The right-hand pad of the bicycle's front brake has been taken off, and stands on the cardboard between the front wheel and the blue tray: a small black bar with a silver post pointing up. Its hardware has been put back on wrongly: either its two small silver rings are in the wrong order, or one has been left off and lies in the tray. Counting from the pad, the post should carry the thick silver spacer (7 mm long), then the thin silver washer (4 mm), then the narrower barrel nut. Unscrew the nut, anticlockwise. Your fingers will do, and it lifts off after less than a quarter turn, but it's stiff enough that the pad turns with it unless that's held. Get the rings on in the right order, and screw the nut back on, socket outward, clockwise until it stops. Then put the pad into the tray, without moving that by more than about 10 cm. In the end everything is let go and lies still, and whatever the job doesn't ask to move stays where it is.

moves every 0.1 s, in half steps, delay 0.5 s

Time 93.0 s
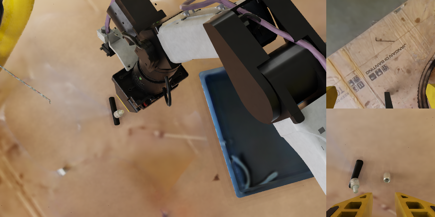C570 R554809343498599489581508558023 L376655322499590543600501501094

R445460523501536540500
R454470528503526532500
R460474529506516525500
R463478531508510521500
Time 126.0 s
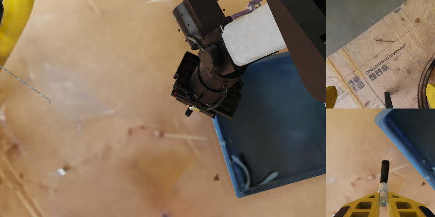C570 R576795337497600494591500458008 L376655322499590543600501501094

R577484526506494501493
R582504519506496501493
R576522516506494501493
R556530507506492501493
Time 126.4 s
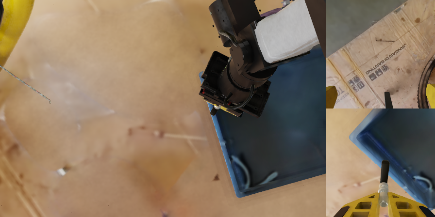C570 R587795338497600494591501458008 L376655322499590543600501501094

R537548492502492500493
R525556482498494498493
R518554485
R515544491
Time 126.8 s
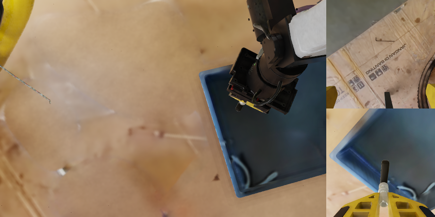C570 R598795340496600496591502458008 L376655322499590543600501501094

R516534497
R514524498
R514522498
R513522496
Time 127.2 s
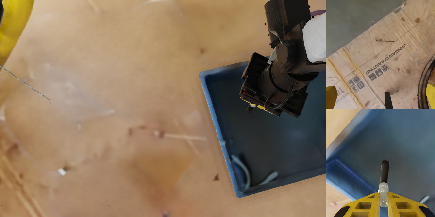C570 R602800340495600497592503460008 L376655322499590543600501501094

R513526496
R513528492
R512528490
R513522492
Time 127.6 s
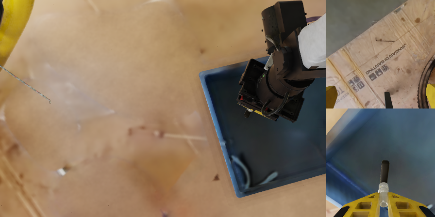C570 R603806340495600497592503461008 L376655322499590543600501501094

R513514492
R513510494
R513508494
R513508492
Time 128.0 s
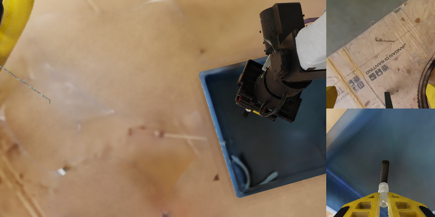C570 R603808340495600497592503461008 L376655322499590543600501501094

R513508492
R511508490
R507506491
R503502493
R501500496
hold
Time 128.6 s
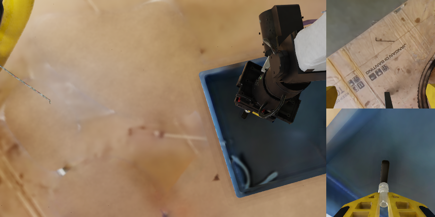C570 R603810340495600497592504461008 L376655322499590543600501501094

hold
R502500498500500500525
R500500500500500500525
R500498500500500500519
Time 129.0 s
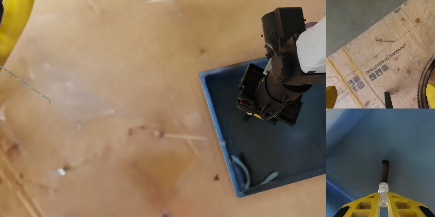C570 R604811340495600497592503461008 L376655322499590543600501501094

hold
hold
hold
R499478516
R497456531
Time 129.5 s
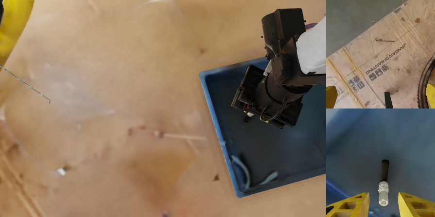C570 R605811339496600497592503461031 L376655322499590543600501501094

R497432531
R498408535
R497394531506500501500
R499396516
R500414502
R501428494
R501452496
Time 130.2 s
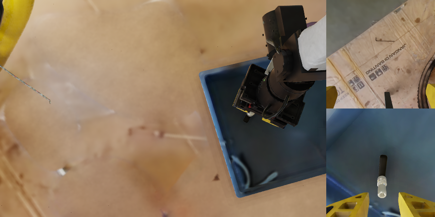C570 R605807339496600495592502461031 L376655322499590543600501501094

R500468502
R500480510
R498482512
R498482512
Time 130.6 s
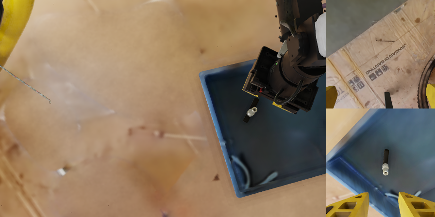C570 R604793341496600497592503461031 L376655322499590543600501501094

R498482512
R498482514
R498486512
R499494506
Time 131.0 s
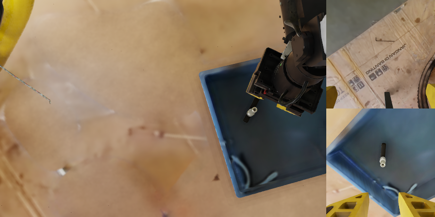C570 R605791339496600496592502461031 L376655322499590543600501501094

hold
hold
hold
hold
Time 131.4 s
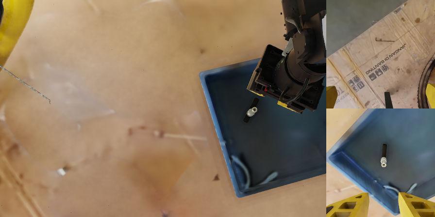C570 R604789340496600496592503461031 L376655322499590543600501501094

hold
hold
hold
hold
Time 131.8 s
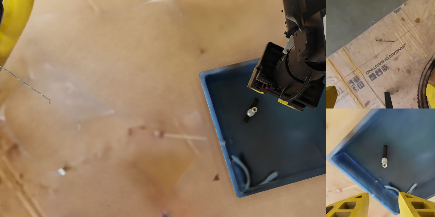C570 R604788341496600497592503461031 L376655322499590543600501501094

hold
hold
hold
hold
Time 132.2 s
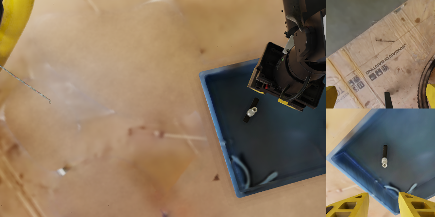C570 R604788341496600497592503461031 L376655322499590543600501501094

hold
hold
hold
hold
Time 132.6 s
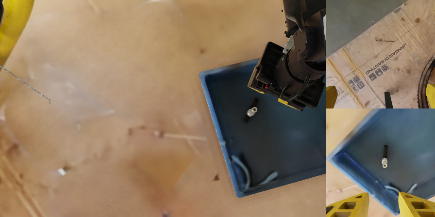C570 R604788341496600497592503461031 L376655322499590543600501501094

done
